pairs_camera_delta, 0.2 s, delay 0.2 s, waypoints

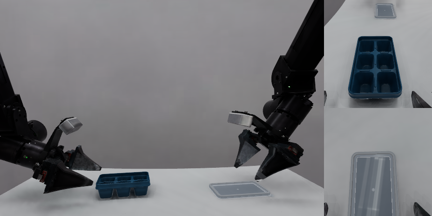R 192 134 457, -63 78 -7, -11 0 99, 87. L -154 144 451, 94 34 10, 10 2 -99, 87. Camera 198, -1 -100 -3

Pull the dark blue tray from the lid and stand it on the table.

R: position x=+19 y=-40 z=+1 rotation rx=+0.5 ry=+0.0 rz=-0.7 grip=+1 | L: position x=-13 y=-40 z=-5 rotation rx=-0.5 ry=+0.2 rz=-1.2 grip=+1
